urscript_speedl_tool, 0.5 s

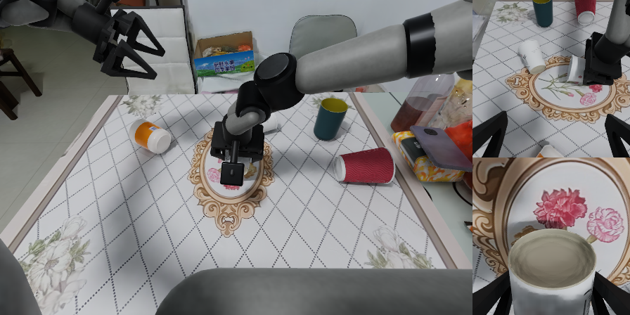R 4 397 386, 2 97 25, -99 -1 11, 64. L -162 199 460, 79 61 6, 3 6 -100, 89. Base. Camera 452, 0 72 70, 100 0 0

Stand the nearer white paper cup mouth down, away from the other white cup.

speedl(in_tool([-0.011, 0.000, -0.019, 0.00, -0.02, 0.00]), a=5) # right
rq_move(78) # right
speedl(in_tool([0.000, 0.000, 0.000, 0.00, 0.00, 0.00]), a=5) # left
rq_move(2) # left
set_base([0.000, 0.000, 0.000])
